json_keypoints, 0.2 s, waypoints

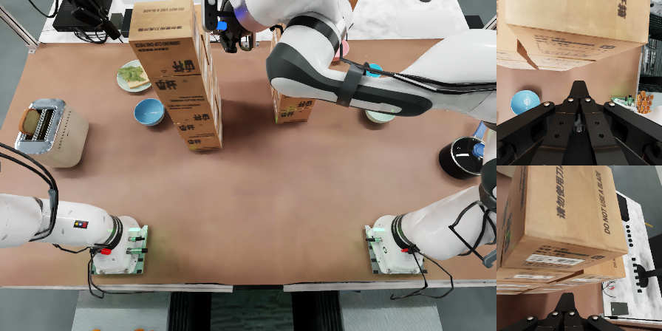R 439 96 565, 50 49 -72, 82 -1 57, 0. L 428 353 575, -22 -40 -89, -95 -10 28, 0. Camera -96 15 1025, 36 1 -93, 0 -100 -1
{"right": {"points": [379.4, 37.8, 650.8, 431.3, 96.4, 559.2, 447.7, 96.2, 570.6]}, "left": {"points": [454.2, 401.6, 681.6, 417.8, 352.4, 577.9, 437.3, 354.5, 572.1]}}

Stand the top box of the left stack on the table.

{"right": {"points": [381.2, 47.2, 658.6, 433.7, 105.7, 567.4, 450.1, 105.2, 578.8]}, "left": {"points": [454.0, 398.1, 680.3, 418.1, 346.7, 577.5, 437.2, 348.3, 571.9]}}
